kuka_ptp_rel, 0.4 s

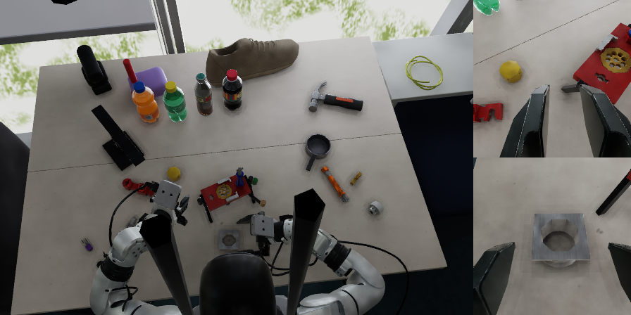R joints -28 -49 38 -19 32 23 43, 226 -10 54, 7 86 -50, 100 -8 0, 75. L joints -35 56 -1 -28 -87 71 26, 323 131 141, 72 -38 -58, -46 -89 0, 24. Camera -27 12 1047, 44 -3 -90, -8 -100 -1

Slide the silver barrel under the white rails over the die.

R: PTP_REL {A1 -0.53, A2 3.87, A3 2.34, A4 2.36, A5 -2.72, A6 -0.24, A7 -1.27}
R: GRIP(75.4)
L: GRIP(24.7)
